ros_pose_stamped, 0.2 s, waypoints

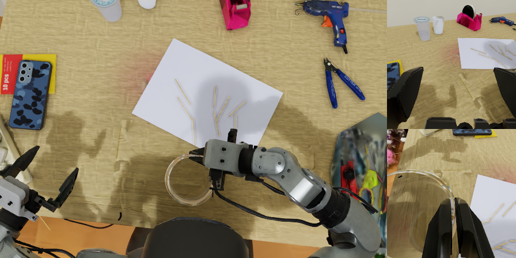R 209 21 151, 2 85 -53, 100 -2 -1, 3. L 157 280 182, 90 -36 -26, -37 -93 3, 82. Camera 149 32 844, 16 0 -99, 14 -99 2
right_pose: {position: {x: 0.2087, y: 0.0208, z: 0.1506}, orientation: {x: -0.626, y: -0.609, z: -0.346, w: 0.342}}
right_gripper: {position: 0.0033}
left_pose: {position: {x: 0.1570, y: 0.2795, z: 0.1822}, orientation: {x: 0.782, y: -0.138, z: 0.595, w: 0.125}}
left_gripper: {position: 0.0818}

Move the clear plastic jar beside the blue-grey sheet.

right_pose: {position: {x: 0.2119, y: 0.0155, z: 0.1578}, orientation: {x: -0.630, y: -0.605, z: -0.350, w: 0.338}}
right_gripper: {position: 0.0000}
